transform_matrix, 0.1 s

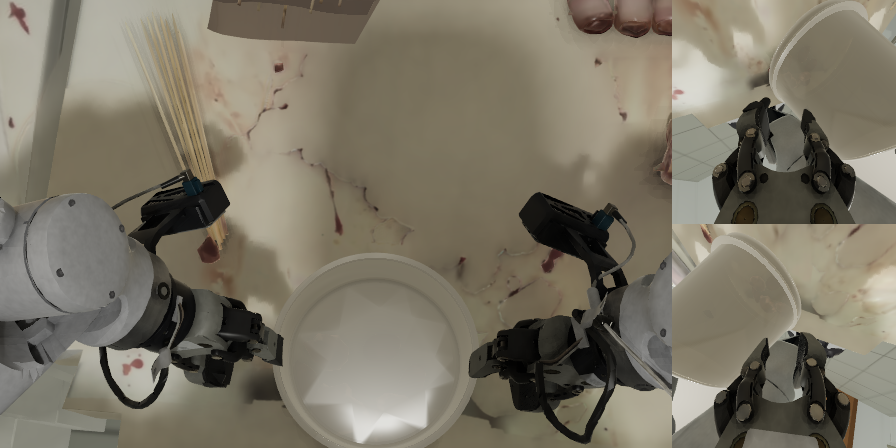R 285 -92 122, -10 53 -84, -9 -85 -52, 40. L 285 112 119, -10 -53 -84, 10 -85 52, 40. Camera 187 36 995, 24 2 -97, 8 -100 0
right matrix: 0.990 -0.093 -0.104 0.285 -0.025 -0.849 0.527 -0.092 -0.137 -0.519 -0.843 0.122; gripper: 0.040
left matrix: 0.989 0.101 -0.104 0.285 0.031 -0.849 -0.527 0.112 -0.141 0.518 -0.844 0.119; gripper: 0.040

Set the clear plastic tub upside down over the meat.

right matrix: 0.976 -0.119 -0.182 0.278 -0.001 -0.839 0.544 -0.084 -0.217 -0.531 -0.819 0.120; gripper: 0.045
left matrix: 0.976 0.123 -0.178 0.276 0.006 -0.838 -0.546 0.102 -0.216 0.532 -0.819 0.118; gripper: 0.045
